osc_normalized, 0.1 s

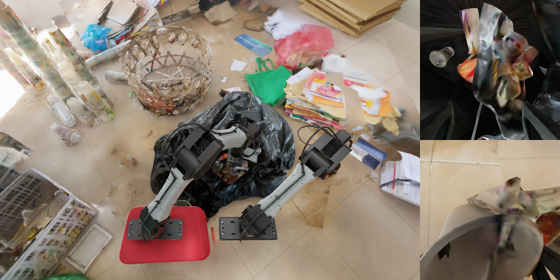R 369 -605 121, 34 -31 -89, -80 -59 -11, 77. L 316 -144 195, 13 5 -99, -98 18 -12, 69. Camera -110 -32 1089, 51 0 -86, -1 -100 0

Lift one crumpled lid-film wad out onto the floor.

[0.000, 0.000, -0.026, 0.000, 0.000, 0.000, -0.46, 0.006, 0.002, -0.032, 0.000, 0.000, 0.000, -0.38]
